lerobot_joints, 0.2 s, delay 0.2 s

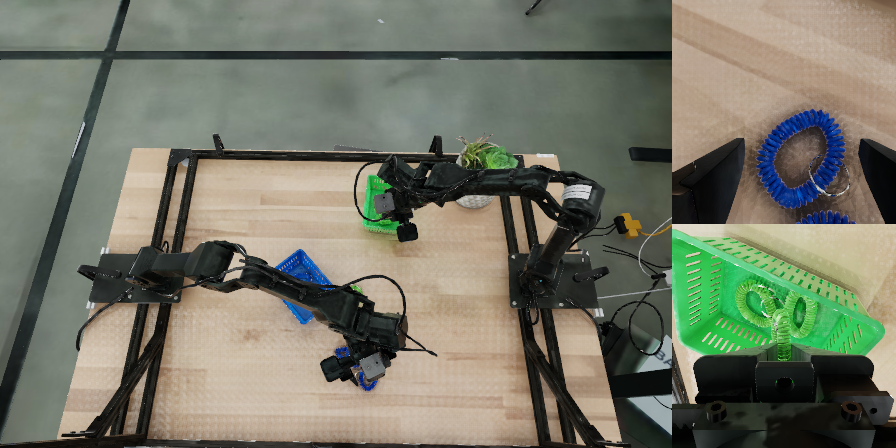R joints -26 100 64 -29 2 -40, 178 -107 66, 21 35 -91, -94 -20 -29, 8. L joints -15 140 111 -37 25 45, -219 -56 26, -52 -22 -83, -41 91 1, 59. Camera -308 18 1030, 42 1 -91, 2 -100 0
{"right_j1.pos": -25.9, "right_j2.pos": 100.2, "right_j3.pos": 64.1, "right_j4.pos": -28.6, "right_j5.pos": 2.0, "right_j6.pos": -40.0, "right_grip.pos": 10, "left_j1.pos": -14.6, "left_j2.pos": 139.6, "left_j3.pos": 110.6, "left_j4.pos": -37.4, "left_j5.pos": 25.4, "left_j6.pos": 45.3, "left_grip.pos": 74}

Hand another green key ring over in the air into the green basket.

{"right_j1.pos": -25.9, "right_j2.pos": 102.4, "right_j3.pos": 61.1, "right_j4.pos": -23.4, "right_j5.pos": 2.0, "right_j6.pos": -39.8, "right_grip.pos": 0, "left_j1.pos": -14.6, "left_j2.pos": 140.9, "left_j3.pos": 108.9, "left_j4.pos": -34.6, "left_j5.pos": 25.4, "left_j6.pos": 45.2, "left_grip.pos": 69}
